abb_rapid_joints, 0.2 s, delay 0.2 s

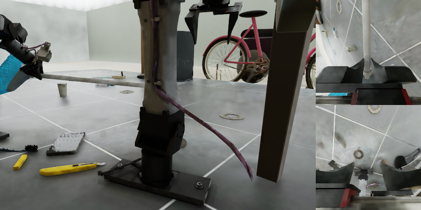R joints -11 86 110 -88 -4 -9, 273 -358 302, 44 -1 -90, -2 -100 0, 87. L joints 26 76 56 -34 30 93, 339 414 159, 68 -23 -70, -73 -29 -62, 21. Camera -363 -467 263, 89 38 -24, 39 -92 0
T_ROB_R: MoveAbsJ [-11.1,86.2,110.5,-88.2,-4.2,-9.3], vmax, fine, tool0;
T_ROB_R: g_MoveTo 87.0;
T_ROB_L: MoveAbsJ [25.6,75.6,56.3,-33.8,29.8,93.5], vmax, fine, tool0;
T_ROB_L: g_MoveTo 20.8;

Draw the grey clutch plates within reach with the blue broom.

T_ROB_L: MoveAbsJ [35.9,75.2,55.6,-36.0,33.9,97.1], vmax, fine, tool0;
T_ROB_L: g_MoveTo 0.0;
